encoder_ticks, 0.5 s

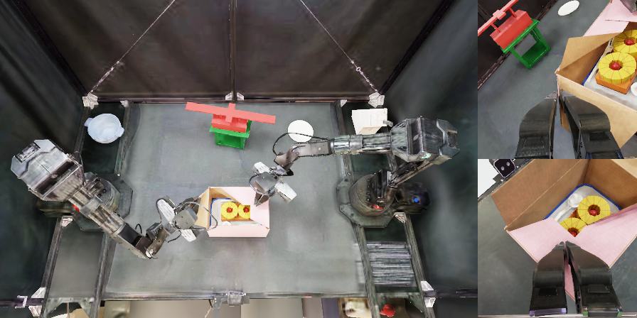R joints -11 -4 35 56 46 -94, -45 -69 131, -50 50 -71, 71 70 0, 0. L joints -40 7 39 -110 -77 72, -32 119 137, 74 -55 -39, -67 -62 -40, 2. Camera -308 4 1033, 42 -2 -91, -2 -100 1
1918,2001,2447,2686,2571,983,0,1595,2129,2488,794,1175,2869,2

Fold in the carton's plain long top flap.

1949,1931,2369,2535,2646,1210,0,1595,2129,2488,794,1175,2869,0
